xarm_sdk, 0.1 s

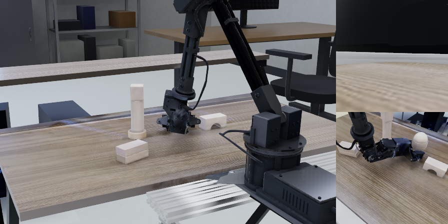R 371 -28 21, 84 -50 -22, 51 86 0, 44. Camera -542 491 345, 85 -45 -28, -47 -88 0
arm.set_servo_cartesian([371.0, -28.1, 20.9, 179.1, 77.5, 148.5])
arm.set_gripper_position(726)

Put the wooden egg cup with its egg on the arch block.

arm.set_servo_cartesian([371.0, -29.8, 23.4, 178.2, 77.6, 147.4])
arm.set_gripper_position(541)
